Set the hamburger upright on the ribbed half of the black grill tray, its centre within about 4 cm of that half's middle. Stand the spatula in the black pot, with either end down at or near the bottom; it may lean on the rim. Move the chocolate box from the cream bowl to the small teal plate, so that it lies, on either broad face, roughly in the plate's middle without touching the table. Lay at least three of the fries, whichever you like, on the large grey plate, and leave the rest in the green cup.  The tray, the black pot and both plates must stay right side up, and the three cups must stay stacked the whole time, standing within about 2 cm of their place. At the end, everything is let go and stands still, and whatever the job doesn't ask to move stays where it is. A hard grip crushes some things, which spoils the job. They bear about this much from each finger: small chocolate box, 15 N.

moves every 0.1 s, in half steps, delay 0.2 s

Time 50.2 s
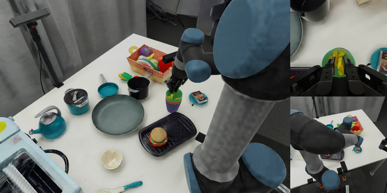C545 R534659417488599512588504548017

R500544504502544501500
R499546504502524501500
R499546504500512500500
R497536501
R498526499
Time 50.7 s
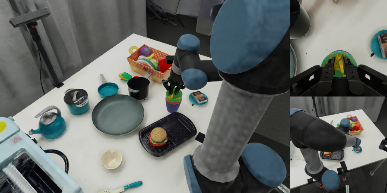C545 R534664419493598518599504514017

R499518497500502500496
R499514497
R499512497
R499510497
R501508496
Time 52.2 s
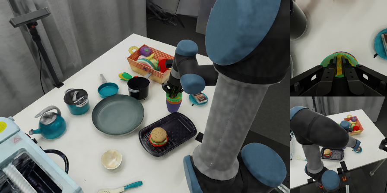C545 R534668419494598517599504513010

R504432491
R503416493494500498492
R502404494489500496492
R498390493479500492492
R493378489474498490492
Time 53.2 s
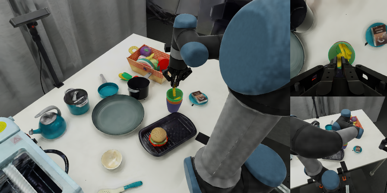C545 R533647415499600503599501513009

R497480501
R499486504
R499488504
R499490504
R499492504
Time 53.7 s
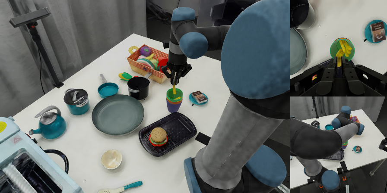C545 R533643414500600499599500513009

R499496502
hold
hold
hold
hold
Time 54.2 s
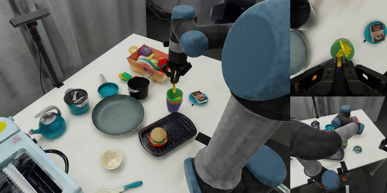C545 R532642415500600500599500513009

R471504498496500499492
R439504496490502498492
R388516492479504498492
R343526490469506497492
R317554486460508498492
R303578485455510496492
R308610476450510496492
R315634468450510496492
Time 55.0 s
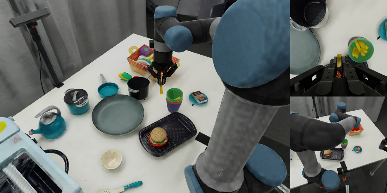C545 R515644414500599489599501510009

R333646449451510494492
R348652432453510495492
R378634426459508495492
R404616425465508497492
R437592442477506498492
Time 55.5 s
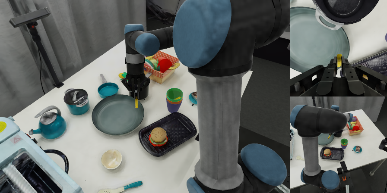C545 R489663408501594465600501505009

R460574459485504499492
R480552475492502499492
R488536487
R495524492496500499514
R498516493498500499509
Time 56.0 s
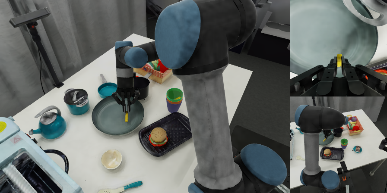C545 R479676401501589454600500502009

R500510494498500499509
R501508496498500499509
R501506496498500499505
R501506496
R501504496
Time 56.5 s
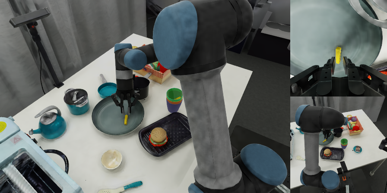C545 R478678400501589454600500503019

hold
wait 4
R513476501504494501500
R523452502507486505500
R567422504518466509500
R605398506527446514500
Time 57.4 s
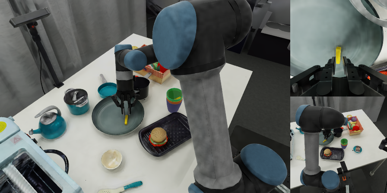C545 R479678400502588453600500503017

R642382509532438517500
R665372509534434517500
R680372511536432518500
R691374511536430518500
R701398510538424519500
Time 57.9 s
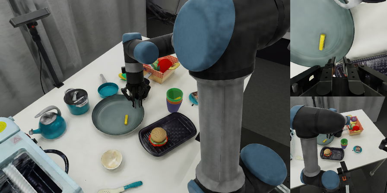C545 R494664400506594465596505529017

R710418509541418522500
R704454509540420519500
R696484508540424519500
R661504505533438515500
R626514505525452512500
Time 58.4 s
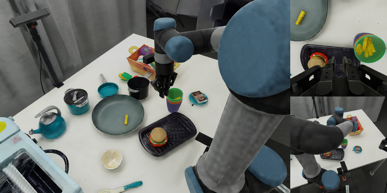C545 R524649401504599486576506565017

R584514504517468506500
R551508502511482504500
R527504502506490502500
R514500503
R507498503
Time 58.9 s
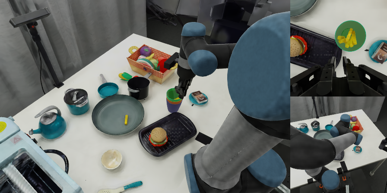C545 R541651402500600499558501581017

R505498504
R503496503
R503498503
hold
hold
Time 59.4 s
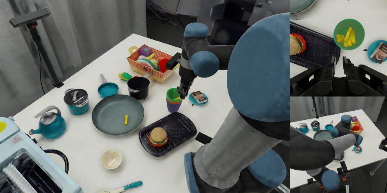C545 R543651402500600500557501582017

hold
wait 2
R494502504500482500483
R488504508500462500483
R478506519500426500483
R470508529500394500490
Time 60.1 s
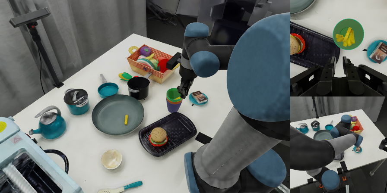C545 R543651402500600500555500583017

R463512535502370501491
R459512540502354501500
R460516538502354501500
R462516537500356500500
R467524530501384498499
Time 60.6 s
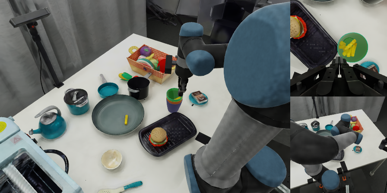C545 R539653406500600500505500600002

R471532525501410498499
R480546518500442500499
R487558512500466500499
R491556507500482500499
R495554502500490500499
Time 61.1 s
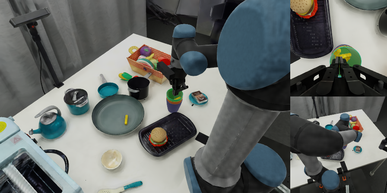C545 R534657410500600500451500587002

R496540500
R496526499
R497516497
R497510497
R497506497
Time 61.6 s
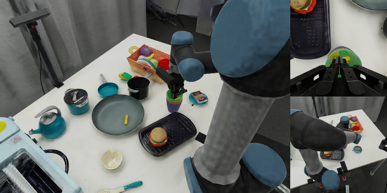C545 R534663411500600500446500584002

R497504497
R499504497
hold
hold
hold
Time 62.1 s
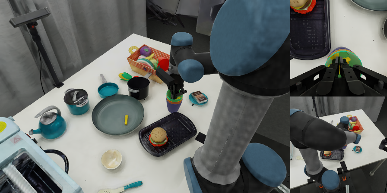C545 R534664411500600500445500584002

hold
R500500500
hold
R500502500
R500504500
R500506500
R497506501
R494506504
R494506504
R493506506
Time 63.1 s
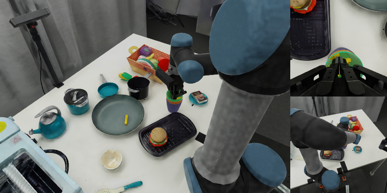C545 R534665411500600500445500584002

R493504508
R493502508
R493500506
R495500507
R495500507
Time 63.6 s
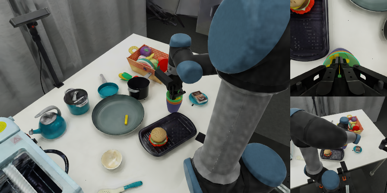C545 R533666412500600500445500583002

R495500507
R495500507
R496498505
R496498505
R495498507
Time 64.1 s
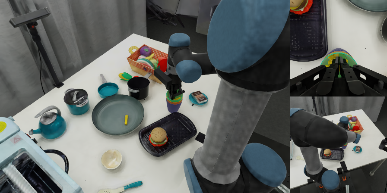C545 R532666413500600500445500583002

R495500507
R497500507
R497500507
R498500506
R499498504
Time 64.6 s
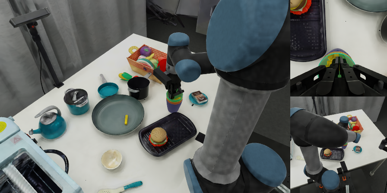C545 R531666413500600500445500583002

hold
hold
R500500500
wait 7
R503476499489502511499
R506452500479504522499
R513434505472506530515
R522424510468506535515
R519436512475506527515
